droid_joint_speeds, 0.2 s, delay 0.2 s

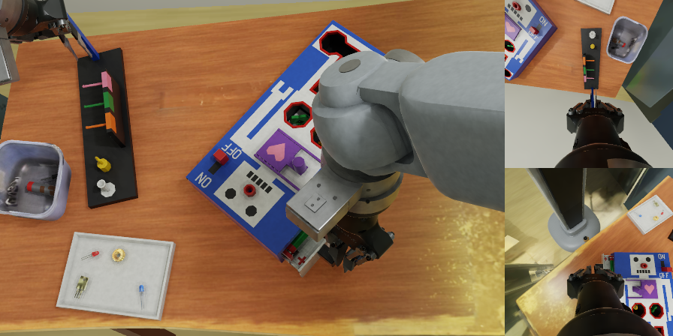R joints 18 54 -92 95 8 0 -55, 353 -130 24, -20 16 -97, 62 78 0, 10. L joints -38 -57 109 -86 20 -8 43, 625 233 131, 40 10 -91, -24 97 0, 16. Camera 152 -199 850, 36 21 -91, 8 -98 -19

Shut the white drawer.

[-0.02, 0.08, 0.03, -0.09, 0.03, 0.00, -0.02, 0.90, 0.00, 0.00, 0.00, 0.00, 0.00, 0.00, 0.00, 0.84]
